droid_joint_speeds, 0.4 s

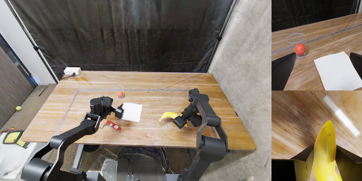R joints -13 104 79 -62 -8 127, 344 -306 80, 10 11 -99, -65 76 2, 25. L joints -14 84 41 24 11 7, 415 114 164, 85 -41 -33, -45 -89 -5, 86. Camera -87 -27 790, 70 2 -71, 2 -100 -1

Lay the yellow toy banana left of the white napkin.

[0.00, 0.00, 0.00, 0.00, 0.00, 0.00, 1.00, -0.73, -0.58, -0.46, -0.34, -0.27, 0.13, 0.00]
